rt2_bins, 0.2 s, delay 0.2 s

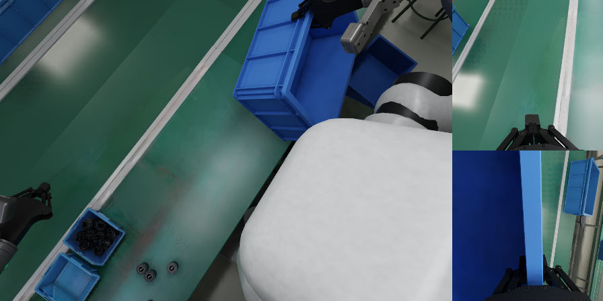R 257 -405 349, 68 37 -63, 62 17 77, 16. L 513 240 284, 38 -74 -56, -92 -29 -25, 0. Camera 147 50 889, 12 -18 -98, -82 -57 0

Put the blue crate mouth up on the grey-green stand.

0 115 124 124 127 136 123 255 128 128 128 128 128 128 255
